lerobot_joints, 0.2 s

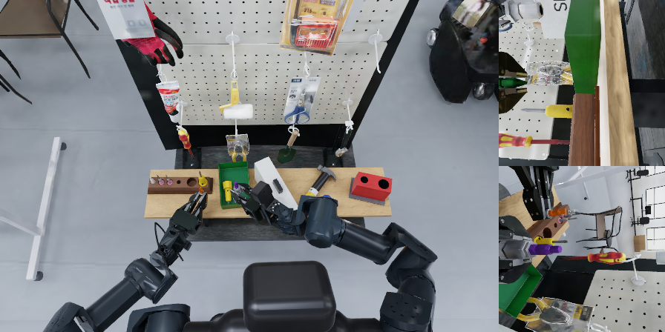R joints -37 -31 60 -122 -59 36 -26, 435 102 303, 61 70 -36, 76 -65 0, 20. L joints 11 63 -34 -112 -137 26 -12, 439 221 254, 89 -46 -2, 46 89 -1, 12. Camera 15 48 1322, 44 1 -90, -1 -100 -2
{"right_j1.pos": -37.3, "right_j2.pos": -31.4, "right_j3.pos": 60.3, "right_j4.pos": -121.9, "right_j5.pos": -59.2, "right_j6.pos": 36.3, "right_j7.pos": -26.4, "right_grip.pos": 19, "left_j1.pos": 11.2, "left_j2.pos": 63.2, "left_j3.pos": -34.3, "left_j4.pos": -111.8, "left_j5.pos": -136.5, "left_j6.pos": 26.1, "left_j7.pos": -12.1, "left_grip.pos": 11}

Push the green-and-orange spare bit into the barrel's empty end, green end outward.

{"right_j1.pos": -37.3, "right_j2.pos": -31.4, "right_j3.pos": 60.3, "right_j4.pos": -121.9, "right_j5.pos": -59.2, "right_j6.pos": 36.3, "right_j7.pos": -26.4, "right_grip.pos": 0, "left_j1.pos": 10.3, "left_j2.pos": 63.2, "left_j3.pos": -35.3, "left_j4.pos": -111.9, "left_j5.pos": -136.7, "left_j6.pos": 25.9, "left_j7.pos": -7.6, "left_grip.pos": 0}
